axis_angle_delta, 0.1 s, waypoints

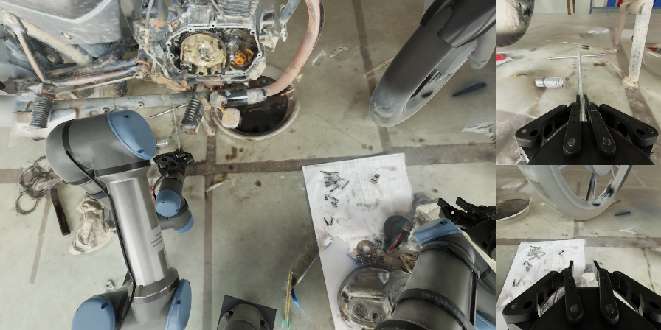R 479 -650 208, 65 18 -74, 27 -96 0, 41. L 529 248 21, 75 34 -57, 42 -91 0, 10. Camera 279 -199 918, 26 16 -95, 23 -97 -10

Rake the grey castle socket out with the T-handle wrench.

right position: 0.0 0.0 0.0; rotation: -0.02 0.93 -0.35 0.6; gripper: 4.2
left position: 0.0 0.0 0.0; rotation: 0.36 -0.92 -0.13 0.2; gripper: 3.5
